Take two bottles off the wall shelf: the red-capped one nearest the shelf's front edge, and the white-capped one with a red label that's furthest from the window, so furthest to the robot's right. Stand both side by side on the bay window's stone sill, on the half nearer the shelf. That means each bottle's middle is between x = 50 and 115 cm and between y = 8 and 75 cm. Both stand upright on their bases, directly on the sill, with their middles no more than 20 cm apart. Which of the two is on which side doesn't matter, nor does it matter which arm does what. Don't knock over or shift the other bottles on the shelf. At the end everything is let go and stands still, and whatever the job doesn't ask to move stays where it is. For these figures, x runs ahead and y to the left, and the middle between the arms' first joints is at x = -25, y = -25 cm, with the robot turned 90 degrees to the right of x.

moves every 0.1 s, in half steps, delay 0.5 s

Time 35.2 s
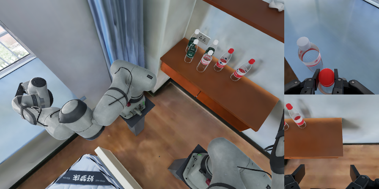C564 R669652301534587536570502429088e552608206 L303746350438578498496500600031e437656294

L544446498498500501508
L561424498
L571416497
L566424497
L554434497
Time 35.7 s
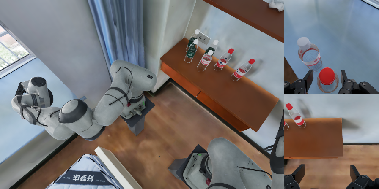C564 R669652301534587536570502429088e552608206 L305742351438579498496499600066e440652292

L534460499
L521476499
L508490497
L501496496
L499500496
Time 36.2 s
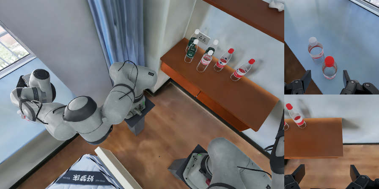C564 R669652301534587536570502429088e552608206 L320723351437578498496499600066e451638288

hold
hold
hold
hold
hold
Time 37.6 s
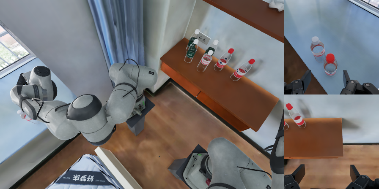C564 R669652301534587536570502429088e552608206 L323720351438578498496500600066e454634288

done
